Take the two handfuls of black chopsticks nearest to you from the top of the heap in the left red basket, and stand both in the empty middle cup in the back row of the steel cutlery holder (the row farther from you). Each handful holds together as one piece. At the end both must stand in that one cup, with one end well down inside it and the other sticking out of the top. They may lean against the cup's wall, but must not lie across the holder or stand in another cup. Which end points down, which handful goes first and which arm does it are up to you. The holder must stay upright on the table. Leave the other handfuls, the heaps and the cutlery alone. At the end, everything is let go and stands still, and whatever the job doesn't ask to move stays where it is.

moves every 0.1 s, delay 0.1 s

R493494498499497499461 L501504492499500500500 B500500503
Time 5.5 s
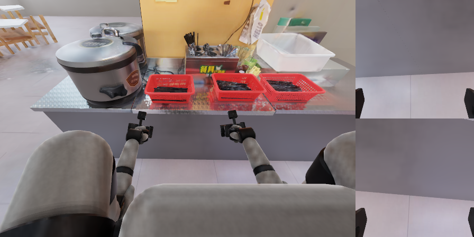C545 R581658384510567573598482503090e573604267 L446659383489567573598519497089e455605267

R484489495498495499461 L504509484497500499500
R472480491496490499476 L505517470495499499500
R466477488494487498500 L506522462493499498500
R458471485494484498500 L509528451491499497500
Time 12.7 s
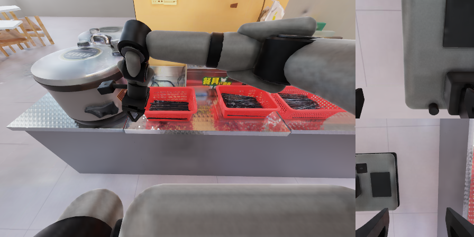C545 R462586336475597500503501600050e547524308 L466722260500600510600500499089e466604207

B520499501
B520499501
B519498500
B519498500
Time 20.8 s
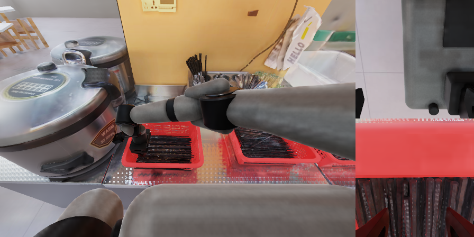C545 R462638332500600500502500600050e523545302 L466722260500600510600500499089e466604207

R500501498
R500501498
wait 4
R500501499
R500502498
R500504499
R500505500
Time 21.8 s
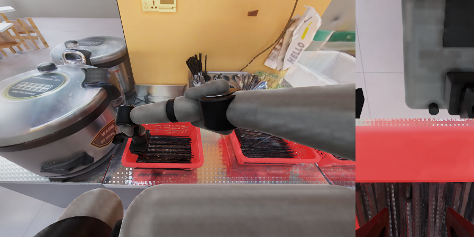C545 R462639331500600499502501600050e523546302 L466722260500600510600500499089e466604207

R500506501
R499505501
R499506499
R499507499
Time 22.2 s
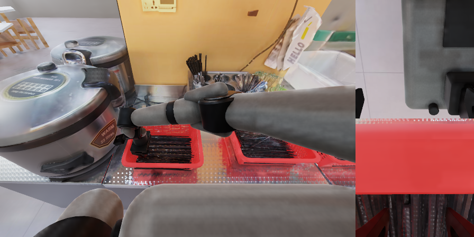C545 R462641331500600500502500600050e523547302 L466722260500600510600500499089e466604207

R499507499
R499507499e501510499
R498507499e501510499
R500508497
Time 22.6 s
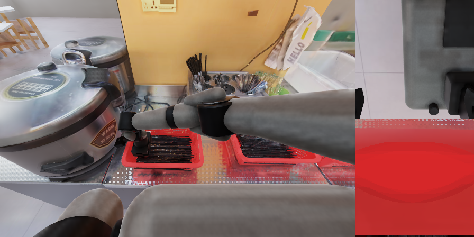C545 R462644332501600501501499600050e522550301 L466722260500600510600500499089e466604207

R500500500500500500500
R500500500
R500499499
hold
hold
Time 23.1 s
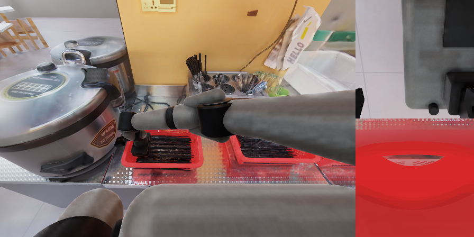C545 R462644332501600501502499600050e522551301 L466722260500600510600500499089e466604207

R500498500500500500460
R500498500500500500460
R501499500500501500464
R501500500500501500465
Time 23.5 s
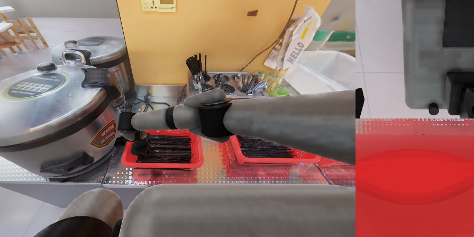C545 R462644331501600501502499600037e522551301 L466722260500600510600500499089e466604207

R501500501500500500465
R502490501
R502480501
R500461503
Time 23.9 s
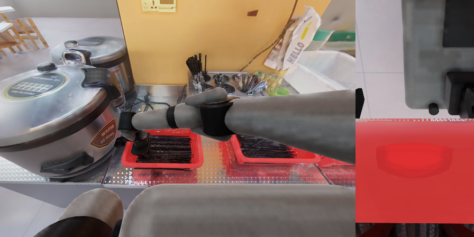C545 R462643331501600500501500600037e524549302 L466722260500600510600500499089e466604207

R499447504
R500442507
R502443509
R503467508
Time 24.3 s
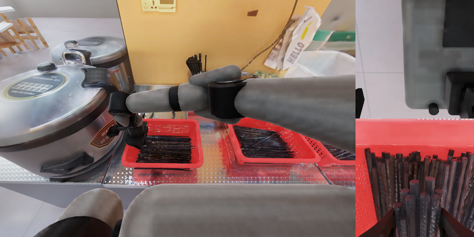C545 R461625331500600500501500600037e527540304 L466722260500600510600500499089e466604207

R502488505
hold
hold
hold
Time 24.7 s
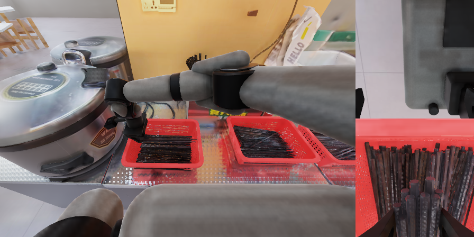C545 R462616334500600501502499600037e528534305 L466722260500600510600500499089e466604207

hold
hold
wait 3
R500491503501501501490
R500483506502501502490
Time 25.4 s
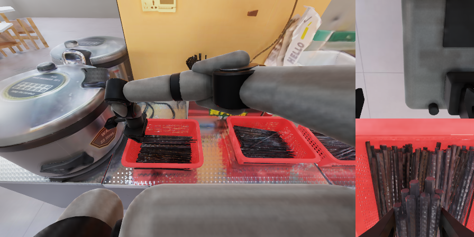C545 R462616333500600501502499600037e528534305 L466722260500600510600500499089e466604207

R503470514505502505490
R505459521507503507490
R510449526508505508490e527473504
R515443530510506509490e531469502
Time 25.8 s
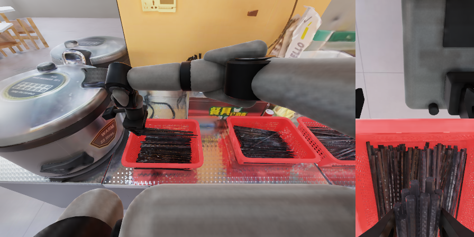C545 R463604336493600505504495600037e535530307 L466722260500600510600500499089e466604207

R517439534512505511490
R519441534511505511490
R525445533511506511490
R527445534512506512490
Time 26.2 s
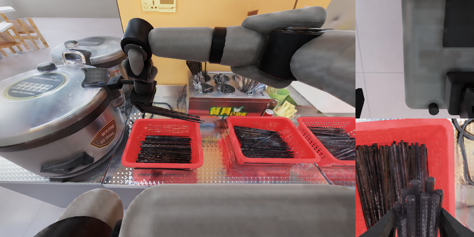C545 R470582347481596519513483598037e549520307 L466722260500600510600500499089e466604207

R531448533511505513490e545477489
R535449534511506513490e545477485
R541450535513507512490
R542452534513506513490
